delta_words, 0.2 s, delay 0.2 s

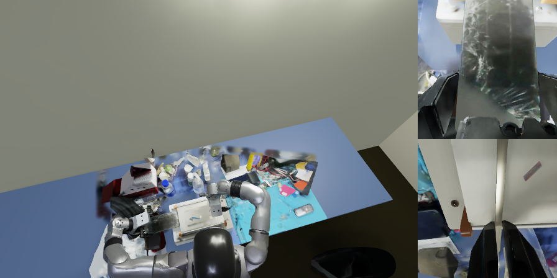R -4 1035 364, -3 99 15, -98 0 -19, 6. L -273 1045 252, 66 73 17, 25 1 -97, 72. Camera 1150, -2 82 56, 100 2 0

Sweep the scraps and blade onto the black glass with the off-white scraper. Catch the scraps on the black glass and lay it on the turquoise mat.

R left 19 down 2 near 6 tipaway 1 close 6 L right 0 close 13
